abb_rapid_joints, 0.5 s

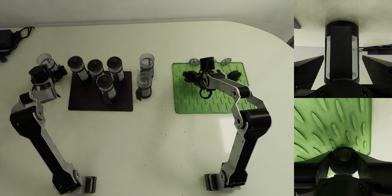R joints 5 119 71 -10 -7 31, 475 -225 43, 50 16 -85, 30 89 34, 47. L joints 22 132 73 35 2 1, 553 504 69, 86 29 -41, -32 95 0, 87. Camera -4 6 867, 42 0 -91, -2 -100 -1
T_ROB_R: MoveAbsJ [5.4,118.7,70.8,-10.5,-6.5,30.8], vmax, fine, tool0;
T_ROB_R: g_MoveTo 46.8;
T_ROB_L: MoveAbsJ [22.1,132.1,73.1,34.6,2.5,1.1], vmax, fine, tool0;
T_ROB_L: g_MoveTo 87.2;

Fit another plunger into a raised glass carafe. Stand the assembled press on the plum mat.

T_ROB_R: MoveAbsJ [5.7,118.9,70.9,-9.9,-6.4,31.3], vmax, fine, tool0;
T_ROB_R: g_MoveTo 0.0;
T_ROB_L: MoveAbsJ [21.9,132.0,73.5,33.8,2.2,1.0], vmax, fine, tool0;
T_ROB_L: g_MoveTo 27.5;
